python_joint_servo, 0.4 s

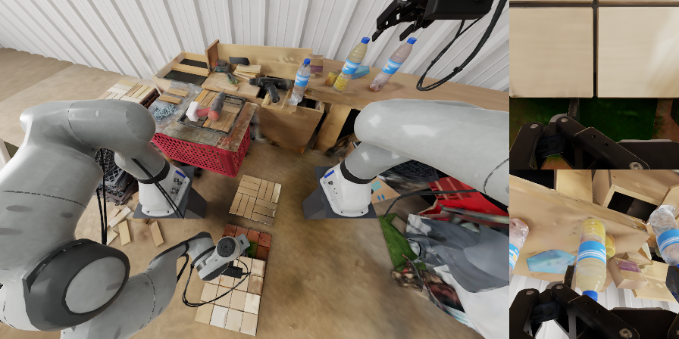R joints -4 -63 -7 -161 -2 126 -7, 348 -438 780, 46 1 -89, -1 100 0, 88. L joints 4 -88 -157 -103 -120 152 -42, -284 112 39, -7 2 -100, 19 98 0, 88. Camera -261 1 987, 48 0 -88, 0 -100 0
right.servo_j([-0.064, -1.095, -0.117, -2.812, -0.038, 2.191, -0.123])
right.gripper.move(0.088)
left.servo_j([0.063, -1.530, -2.744, -1.791, -2.101, 2.655, -0.734])
left.gripper.move(0.088)

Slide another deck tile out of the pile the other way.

left.servo_j([-0.032, -1.566, -2.704, -1.695, -1.960, 2.654, -0.967])
